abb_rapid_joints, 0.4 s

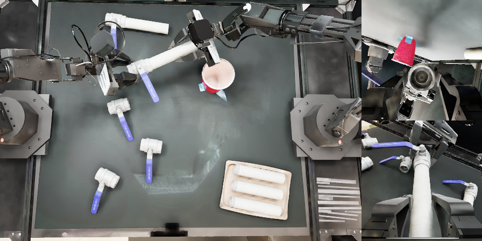R joints -40 14 23 -103 -45 53, 188 -4 126, -26 81 -52, 89 41 20, 32. L joints 27 -10 59 32 -22 -40, 139 103 121, 20 -85 -48, 89 37 -28, 42. Camera -116 6 863, 15 -3 -99, 0 -100 4
T_ROB_R: MoveAbsJ [-39.7,14.2,22.7,-102.5,-45.4,53.0], vmax, fine, tool0;
T_ROB_R: g_MoveTo 31.9;
T_ROB_L: MoveAbsJ [27.3,-10.1,59.0,32.5,-21.6,-39.9], vmax, fine, tool0;
T_ROB_L: g_MoveTo 41.8;

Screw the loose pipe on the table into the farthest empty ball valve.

T_ROB_R: MoveAbsJ [-39.1,12.6,24.5,-102.5,-44.8,65.3], vmax, fine, tool0;
T_ROB_R: g_MoveTo 0.0;
T_ROB_L: MoveAbsJ [28.2,-9.8,59.2,33.2,-21.7,-28.9], vmax, fine, tool0;
T_ROB_L: g_MoveTo 0.0;
